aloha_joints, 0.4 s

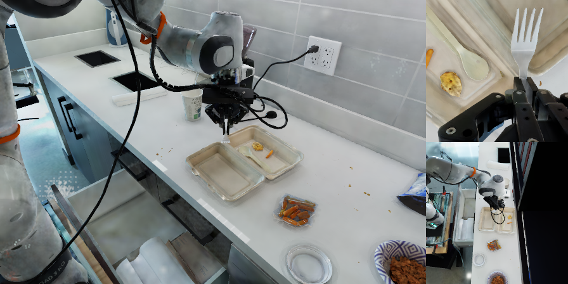R joints -6 12 8 -119 -4 133 -36, 582 15 92, 2 -2 -100, -65 76 -3, 9. Camera 32 -481 576, 57 58 -58, 71 -70 0
[-0.101, 0.212, 0.139, -2.081, -0.068, 2.315, -0.633, 0.10]

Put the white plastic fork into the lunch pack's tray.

[-0.208, 0.346, 0.145, -1.875, -0.062, 2.222, -1.155, 0.00]
